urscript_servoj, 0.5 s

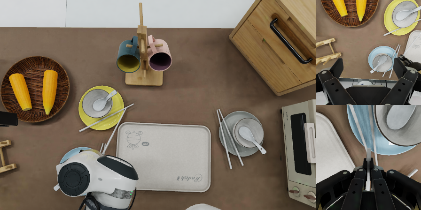R joints 25 36 35 -89 -25 123 -85, 401 203 85, 3 6 -100, 42 91 7, 6. L joints 1 -7 -3 -99 -1 91 -3, 512 389 367, 0 0 -100, 5 -100 0, 88. Camera 473 10 904, 15 -2 -99, -1 -100 2
servoj([0.4412, 0.6273, 0.6154, -1.5455, -0.4277, 2.1396, -1.4906]) # right
rq_move(237) # right
servoj([0.0119, -0.1263, -0.0464, -1.7253, -0.0215, 1.5919, -0.0462]) # left
rq_move(0) # left

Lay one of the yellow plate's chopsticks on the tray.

servoj([0.2817, 0.4158, 0.7442, -1.9813, -0.3773, 2.2826, -1.8129]) # right
rq_move(254) # right
